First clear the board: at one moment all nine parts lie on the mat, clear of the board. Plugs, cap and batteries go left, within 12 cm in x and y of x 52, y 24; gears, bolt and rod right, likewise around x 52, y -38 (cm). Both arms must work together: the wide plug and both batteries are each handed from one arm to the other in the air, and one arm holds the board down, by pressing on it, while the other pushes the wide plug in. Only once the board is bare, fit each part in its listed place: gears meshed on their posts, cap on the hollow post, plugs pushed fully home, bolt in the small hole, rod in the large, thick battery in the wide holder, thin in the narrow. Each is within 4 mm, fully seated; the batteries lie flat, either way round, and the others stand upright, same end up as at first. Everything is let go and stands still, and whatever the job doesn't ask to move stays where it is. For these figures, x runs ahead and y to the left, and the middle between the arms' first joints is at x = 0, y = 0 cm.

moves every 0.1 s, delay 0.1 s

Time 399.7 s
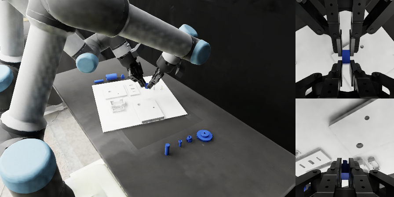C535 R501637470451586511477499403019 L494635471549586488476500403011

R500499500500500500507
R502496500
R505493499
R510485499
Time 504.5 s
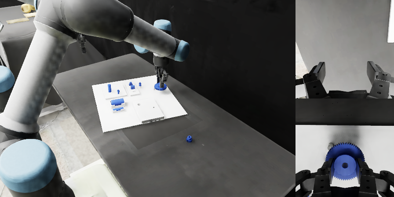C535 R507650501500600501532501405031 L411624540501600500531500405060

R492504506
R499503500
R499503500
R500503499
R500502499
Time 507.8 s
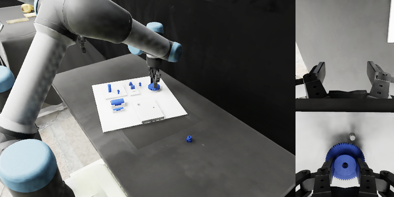C535 R506655501500600500532500405031 L411624540501600500531500405060

R499503500
R500503500
R500503500
R500504500
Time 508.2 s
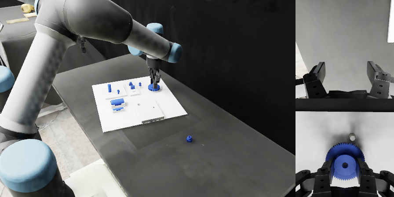C535 R506656501500600500532500405031 L411624540501600500531500405060

R499503500
R499503500
R500503500
R500503500
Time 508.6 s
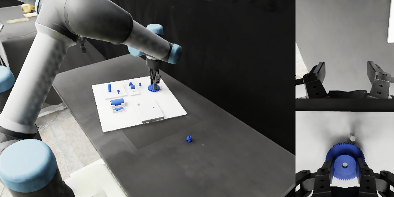C535 R506657501500600500532500405031 L411624540501600500531500405060

R499502500
R499502500
hold
hold
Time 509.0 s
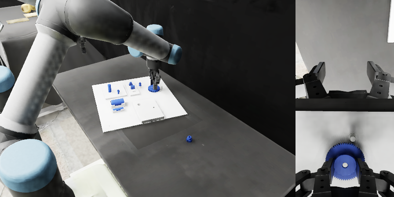C535 R506657501500600500532500405031 L411624540501600500531500405060

R500500500
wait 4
R500500500500500500514
R500500500500500500514
R500500500500500500514
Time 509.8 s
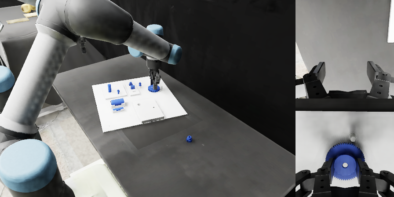C535 R506657501500600500532500405036 L411624540501600500531500405060

R500500500500500500509
R500497500
R500495500
R500490500
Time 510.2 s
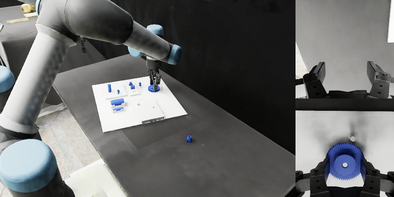C535 R506657501499600500532500405045 L411624540501600500531500405060

R501484501
R505473492500500499485
R508465483500500499485
R507473485501500499486
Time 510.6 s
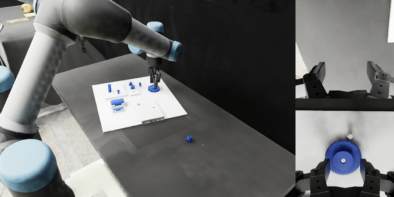C535 R507649497500600499532499405030 L411624540501600500531500405060

R504486494
R501496500
R501496500
R501496500
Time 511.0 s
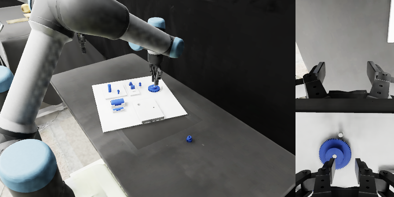C535 R508648497500600500532500405030 L411624540501600500531500405060

R501497500
R501498500
hold
hold
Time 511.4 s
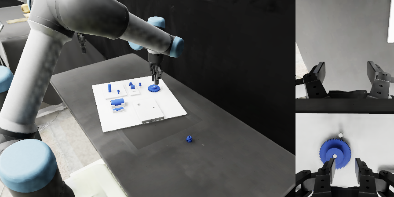C535 R508647497500600500532500405030 L411624540501600500531500405060

hold
R508500491
R528502466
R552505430
R568508396
R568510371
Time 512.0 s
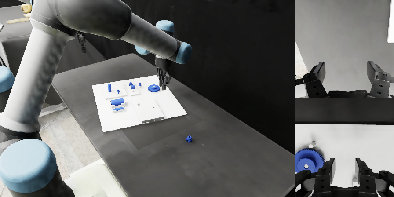C535 R527649469500600500532500405030 L411624540501600500531500405060

R557512359
R539512360
R521511375
R507509401
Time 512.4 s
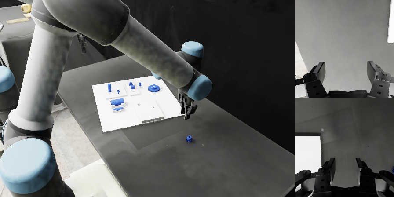C535 R540653425500600500532500405030 L411624540501600500531500405060

R500507438
R499503473
R499501495
hold
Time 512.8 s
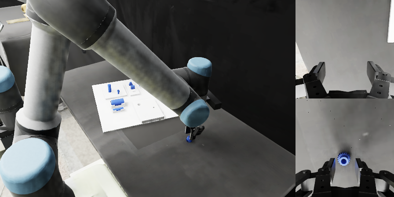C535 R540655409500600500532500405030 L411624540501600500531500405060

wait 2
R500504501
R500511502499500500500
R500515502
R499511501
R499505500
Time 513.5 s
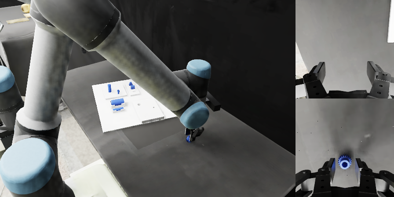C535 R540658410501600500532499405030 L411624540501600500531500405060

R499502500
R499502500
R499502500
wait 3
R500501500500500501470
R500501500500500501470
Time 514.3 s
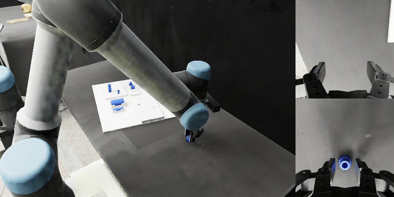C535 R540659410500600499532499405029 L411624540501600500531500405060

R500500501500500500471
R500500500500501500485
R500499500500501500486
R500499500500500500486
